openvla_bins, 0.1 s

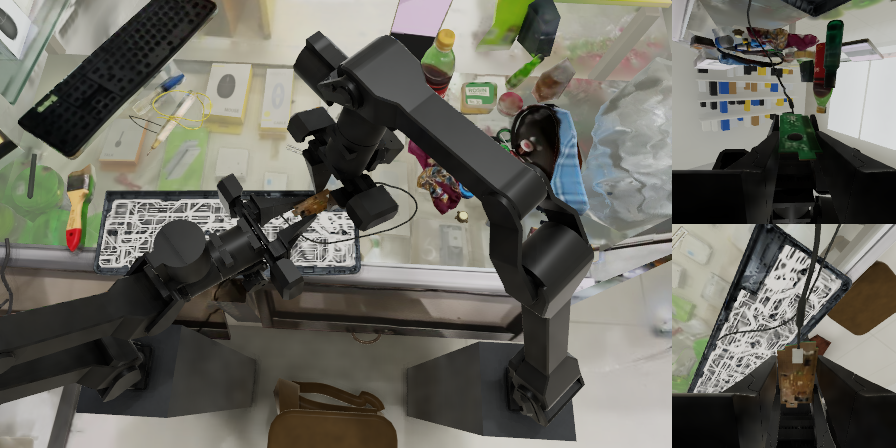R -15 -39 692, -30 52 80, 54 78 -31, 29. L -45 -17 682, 82 -46 33, -56 -77 31, 23. Camera 785, 1 -34 -94

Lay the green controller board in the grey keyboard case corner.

128 128 128 128 128 128 45 128 128 128 128 127 128 45
